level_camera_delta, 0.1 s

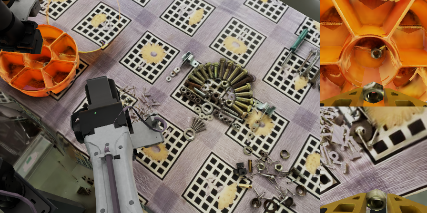R -94 691 169, -4 100 7, 37 8 -92, 17. L -312 628 401, 2 99 15, 99 -1 -11, 17. Camera 749, 0 93 37, 100 0 0

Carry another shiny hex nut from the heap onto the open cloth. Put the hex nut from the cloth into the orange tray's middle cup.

R497500500501500499494 L498507502499500500494
